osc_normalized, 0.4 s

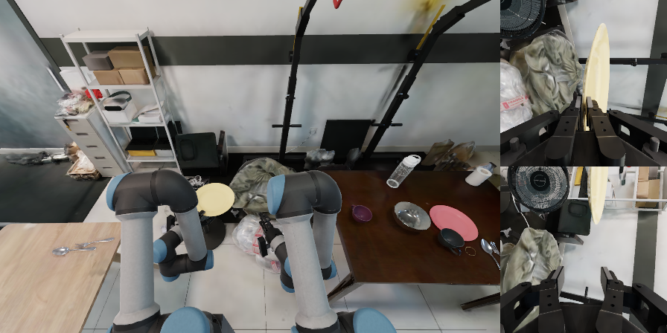R 434 28 176, 85 40 -33, 30 14 94, 45. L 482 329 147, 83 -40 -40, 35 -19 92, 5. Camera -49 71 1048, 69 1 -72, 0 -100 -1

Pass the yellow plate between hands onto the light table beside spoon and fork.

[-0.003, 0.002, 0.000, 0.001, -0.001, 0.000, -0.06, -0.170, 0.654, -0.015, -0.011, 0.013, 0.273, 1.00]
